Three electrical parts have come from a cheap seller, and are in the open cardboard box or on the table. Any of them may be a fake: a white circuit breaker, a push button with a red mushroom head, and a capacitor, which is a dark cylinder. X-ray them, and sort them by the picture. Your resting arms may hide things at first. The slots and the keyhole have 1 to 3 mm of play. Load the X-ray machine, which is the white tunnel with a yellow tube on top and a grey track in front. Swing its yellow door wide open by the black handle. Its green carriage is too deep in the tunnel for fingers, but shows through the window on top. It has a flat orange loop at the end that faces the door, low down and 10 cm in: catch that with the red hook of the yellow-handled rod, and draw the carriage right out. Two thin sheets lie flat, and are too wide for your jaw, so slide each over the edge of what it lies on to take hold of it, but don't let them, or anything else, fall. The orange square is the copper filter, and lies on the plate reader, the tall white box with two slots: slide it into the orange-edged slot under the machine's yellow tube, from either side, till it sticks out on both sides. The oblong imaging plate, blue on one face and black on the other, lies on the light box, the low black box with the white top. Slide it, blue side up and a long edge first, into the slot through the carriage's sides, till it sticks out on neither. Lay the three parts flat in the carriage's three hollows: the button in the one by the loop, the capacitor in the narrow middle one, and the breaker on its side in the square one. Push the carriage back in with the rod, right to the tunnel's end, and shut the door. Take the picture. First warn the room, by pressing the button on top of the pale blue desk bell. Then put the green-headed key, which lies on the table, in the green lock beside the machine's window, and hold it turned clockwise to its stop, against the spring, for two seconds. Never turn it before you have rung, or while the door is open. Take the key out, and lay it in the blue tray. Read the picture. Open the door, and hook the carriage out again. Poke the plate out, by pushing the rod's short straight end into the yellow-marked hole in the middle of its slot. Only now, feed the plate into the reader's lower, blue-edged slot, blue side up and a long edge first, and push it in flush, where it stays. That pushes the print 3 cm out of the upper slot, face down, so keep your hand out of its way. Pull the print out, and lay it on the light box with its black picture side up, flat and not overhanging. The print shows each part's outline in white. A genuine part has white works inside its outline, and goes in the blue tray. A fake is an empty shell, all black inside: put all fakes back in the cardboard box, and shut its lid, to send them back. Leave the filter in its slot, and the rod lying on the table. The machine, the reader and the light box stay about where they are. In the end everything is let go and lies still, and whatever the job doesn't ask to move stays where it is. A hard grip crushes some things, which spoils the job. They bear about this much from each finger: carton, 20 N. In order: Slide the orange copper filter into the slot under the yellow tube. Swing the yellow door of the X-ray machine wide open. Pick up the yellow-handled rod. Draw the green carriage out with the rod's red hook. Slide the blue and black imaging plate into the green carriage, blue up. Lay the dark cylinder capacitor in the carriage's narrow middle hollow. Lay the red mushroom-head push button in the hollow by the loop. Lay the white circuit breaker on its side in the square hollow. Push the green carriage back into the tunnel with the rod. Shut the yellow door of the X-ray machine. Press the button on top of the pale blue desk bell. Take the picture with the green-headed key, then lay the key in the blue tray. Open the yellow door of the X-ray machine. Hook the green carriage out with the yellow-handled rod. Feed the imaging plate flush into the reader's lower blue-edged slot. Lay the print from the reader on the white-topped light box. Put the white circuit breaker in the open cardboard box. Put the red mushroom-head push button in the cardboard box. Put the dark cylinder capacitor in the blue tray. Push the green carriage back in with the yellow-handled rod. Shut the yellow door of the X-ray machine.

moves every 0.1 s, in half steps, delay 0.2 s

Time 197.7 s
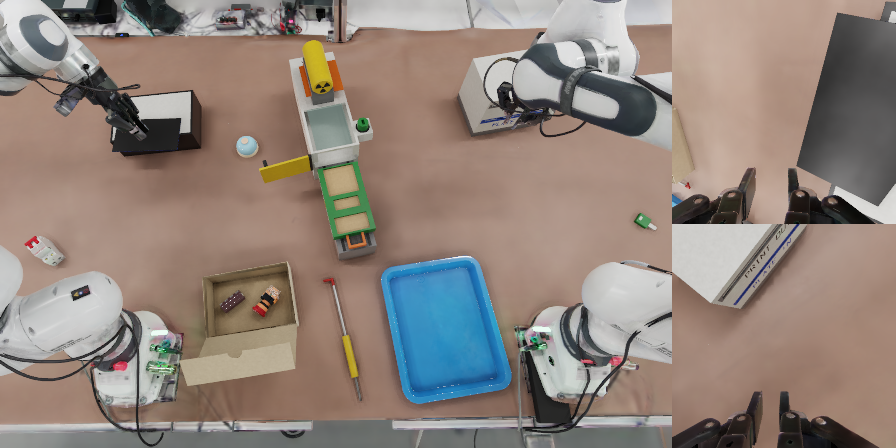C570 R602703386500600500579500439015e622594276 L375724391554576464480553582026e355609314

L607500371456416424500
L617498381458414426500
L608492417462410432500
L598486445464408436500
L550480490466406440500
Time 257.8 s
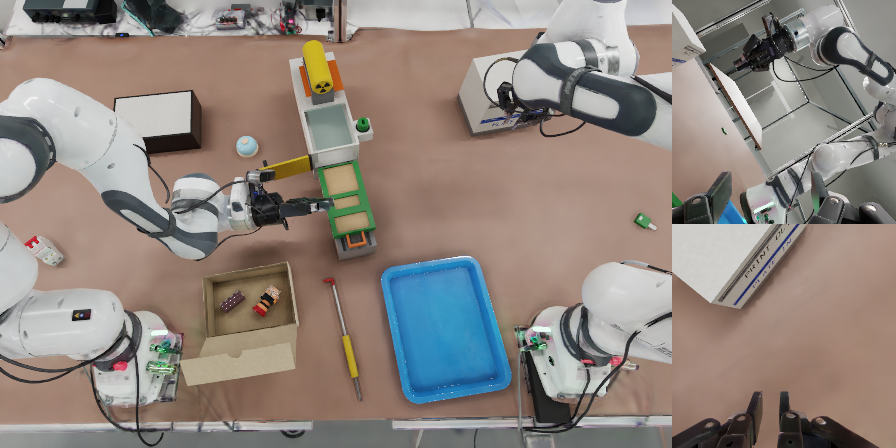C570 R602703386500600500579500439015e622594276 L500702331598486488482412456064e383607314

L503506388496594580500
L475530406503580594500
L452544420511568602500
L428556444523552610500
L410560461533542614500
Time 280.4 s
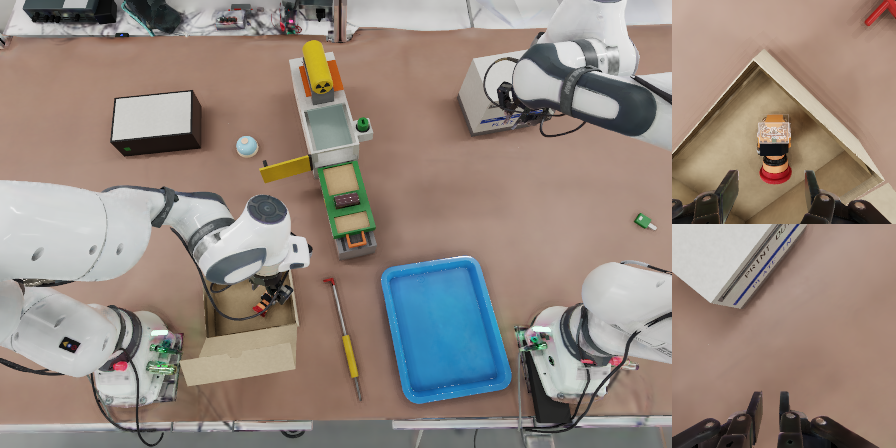C570 R602703386500600500579500439015e622594276 L454747292484596476582499442054e392595277

L490552490
L490546492
L490544494
L490542494
L490540492
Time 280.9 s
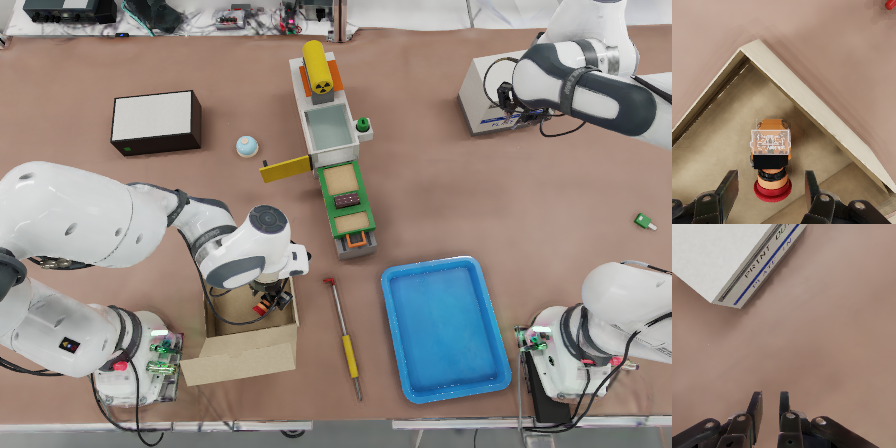C570 R602703386500600500579500439015e622594276 L453754290484596475582499443054e396597285

L490538492
L490534494
L492528494
L492522496
L494518498
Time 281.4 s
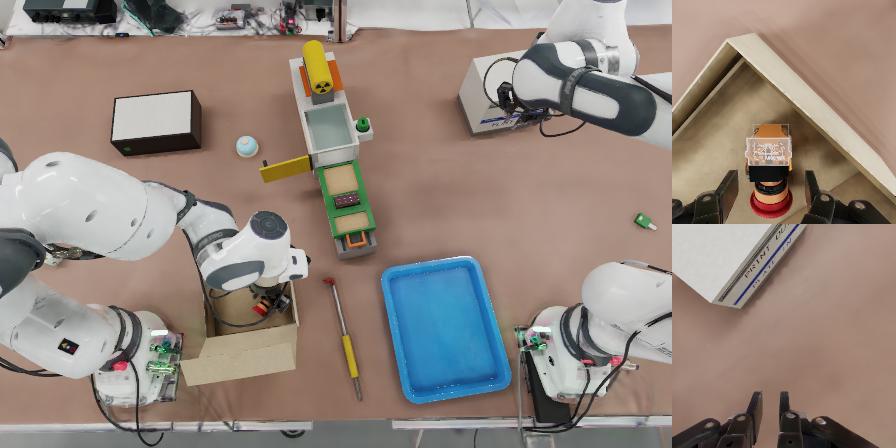C570 R602703386500600500579500439015e622594276 L453759289483595475582499443054e398599289

L494514500
L494512500
L494512500
L494512500
L494512498
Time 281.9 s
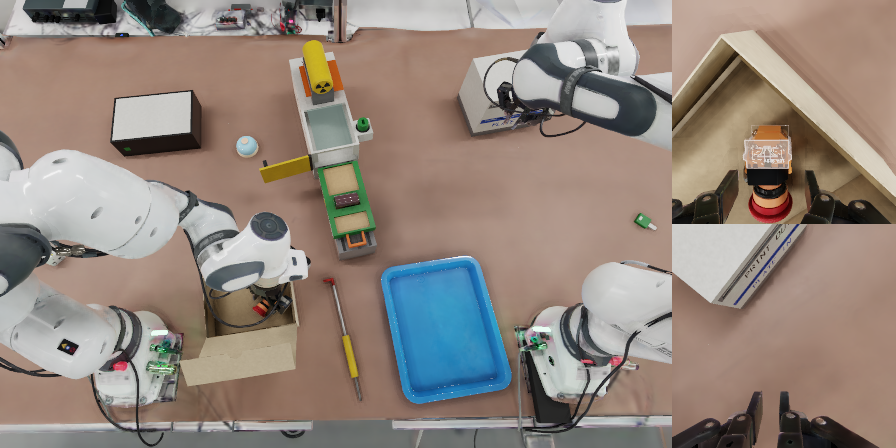C570 R602703386500600500579500439015e622594276 L453760289483595475582500443054e399599291

L496510498
L498506498500500500460
L500502500500500500460
L500498500500500500460
L500496502500500500463
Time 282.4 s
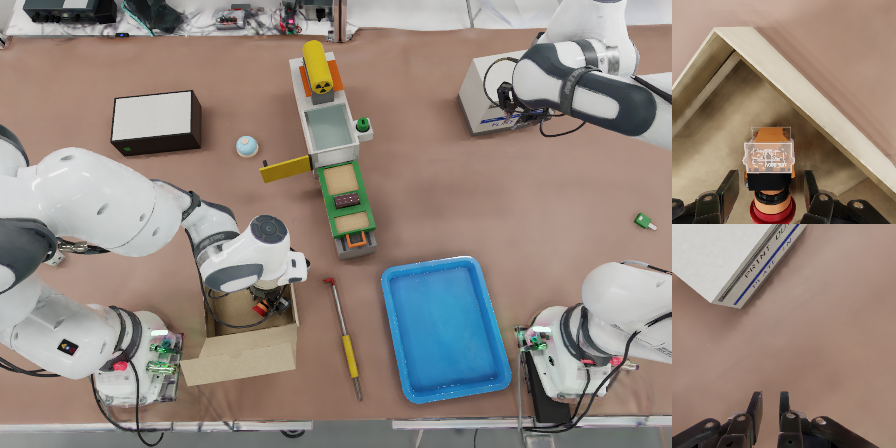C570 R602703386500600500579500439015e622594276 L452761288483595476581500442037e399600292

L500496502500500500466
L500496502500500500466
L500496502500500500466
hold
hold
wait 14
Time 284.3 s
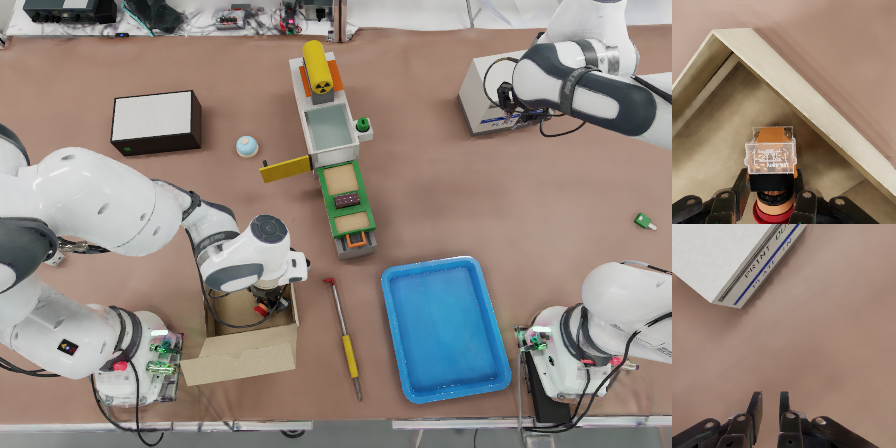C570 R602703386500600500579500439015e622594276 L452761289483596476581500442034e399600292

hold
hold
hold
hold
L500494500
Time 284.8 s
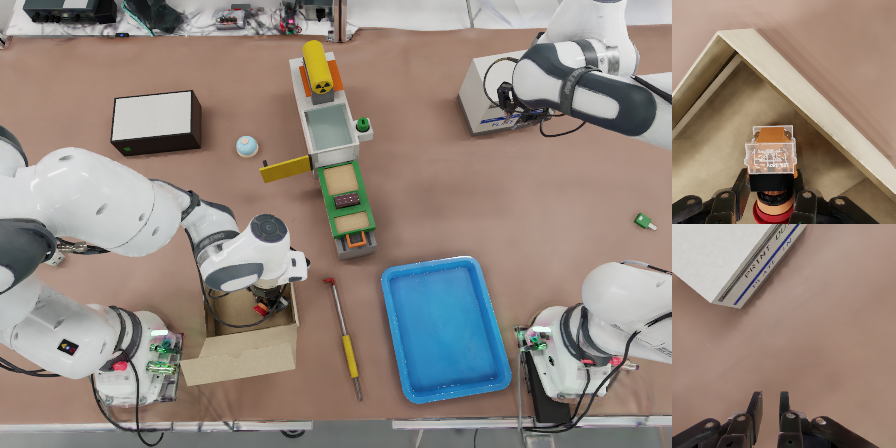C570 R602703386500600500579500439015e622594276 L452761289483595476581500442034e399600292

L500488502
L502466506
L506448510
L520420524500510498490
L532402540500518496490
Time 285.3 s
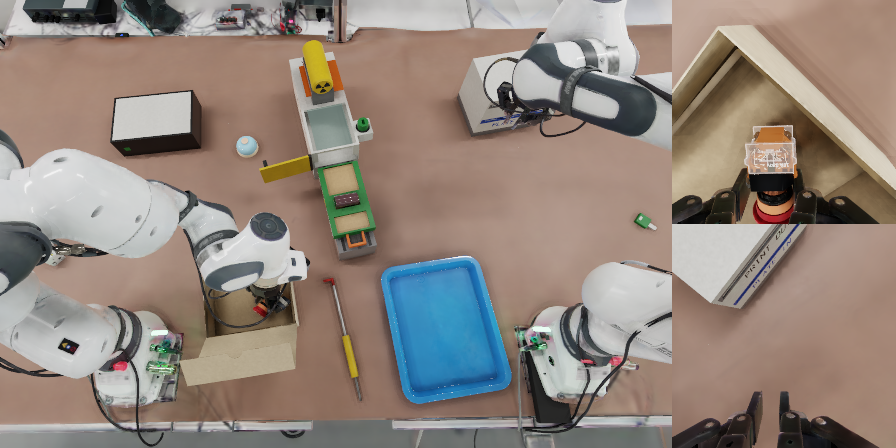C570 R602703386500600500579500439015e622594276 L452758288483595474582499442034e397598289

L562392568498534494490
L587392589494544492490
L617404609492554494490
L635422627490560498490
L649446639490560502490
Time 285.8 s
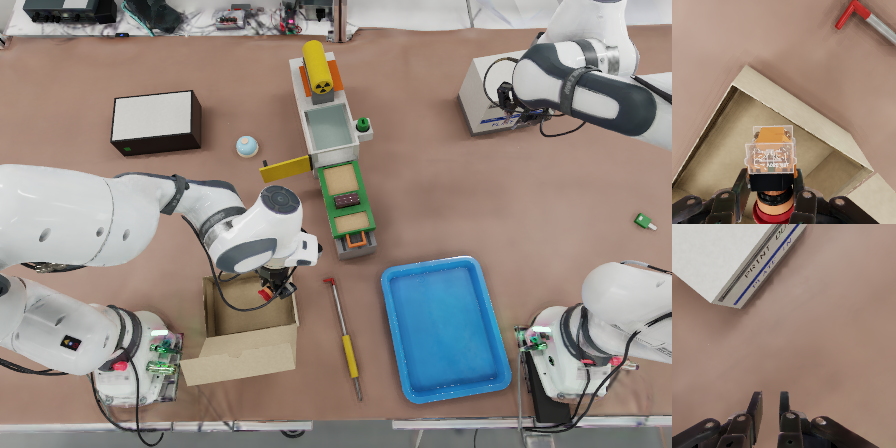C570 R602703386500600500579500439015e622594276 L462738298480595476567495426034e394596282

L663470643488556506490
L665496641490548512490
L665514637492544516490
L649540623496534518490
L635556611500528518490
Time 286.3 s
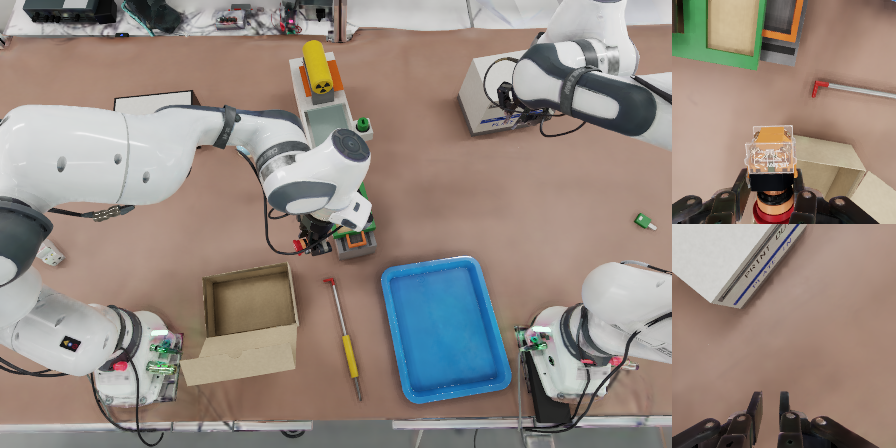C570 R602703386500600500579500439015e622594276 L485721322470594485535496406034e403605298

L605578591502518516490
L580590572504512514490
L550592552504506510490
L530586540504502508490
L514572534506500506490
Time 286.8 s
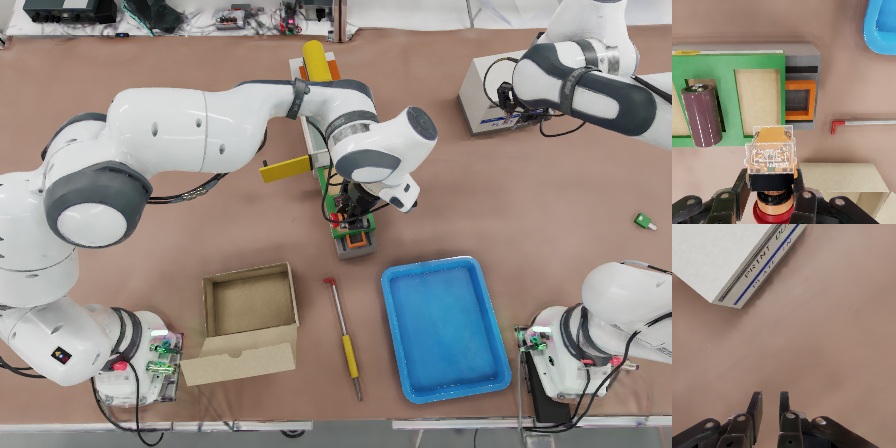C570 R602703386500600500579500439015e622594276 L503725334463592488522497403034e419621311

L508558530506500506490
L504550528508500506490
L504546526508502506490
L504548526508502506490
L504550524508502506490
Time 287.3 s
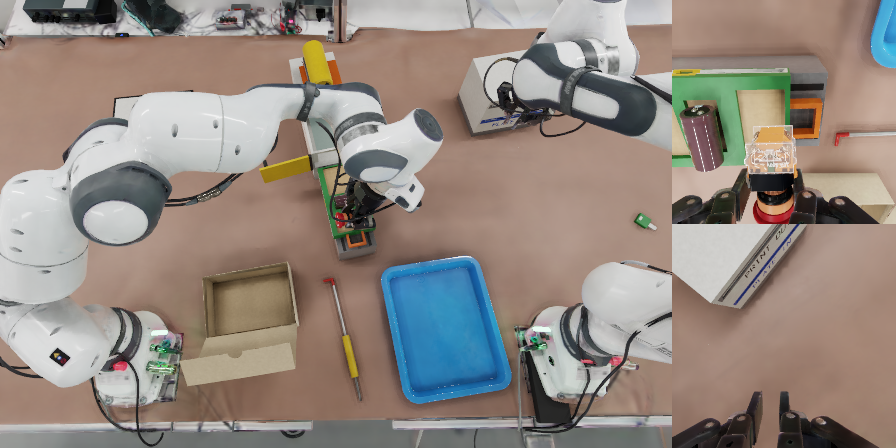C570 R602703386500600500579500439015e622594276 L504728335462592487523496403034e423626313

L504548518504500506490
L506540510
L506526504
L504510502
L500496500
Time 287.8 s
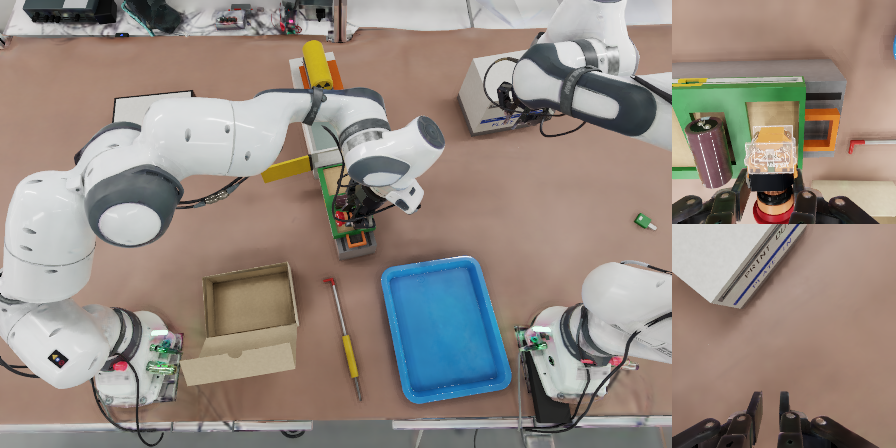C570 R602703386500600500579500439015e622594276 L505734338460591490521499402034e425629314

L498488500
L496488498
L496490496
L494492496
L494494496
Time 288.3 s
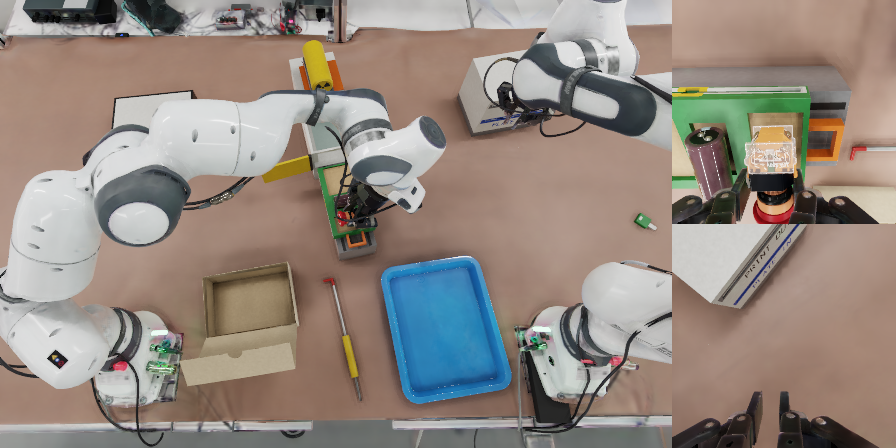C570 R602703386500600500579500439015e622594276 L505735339460591490522499403034e426631314

L494494496
L494496496
L494498496
L494500496
L494502498
